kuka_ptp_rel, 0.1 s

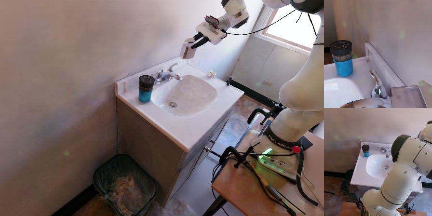R joints -41 21 8 -103 56 105 -79, 614 -165 206, 34 75 -56, 91 -41 1, 33. Camera 126 742 575, 42 -62 -66, -74 -65 14

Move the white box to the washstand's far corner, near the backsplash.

PTP_REL {A1 -0.57, A2 2.30, A3 -0.50, A4 2.39, A5 0.03, A6 0.26, A7 -0.02}
GRIP(22.6)
